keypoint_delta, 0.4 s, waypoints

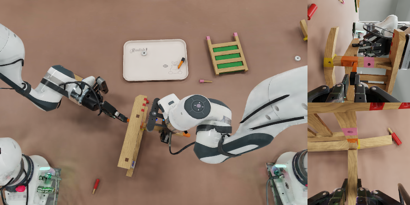R 16 954 239, -25 96 7, 23 -1 97, 16. L -154 942 285, 86 6 -50, 6 -100 -1, 12. Camera 1034, -2 94 35, 100 2 0

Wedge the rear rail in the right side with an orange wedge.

R500500500504500516497500484 L510502498498517498499493498
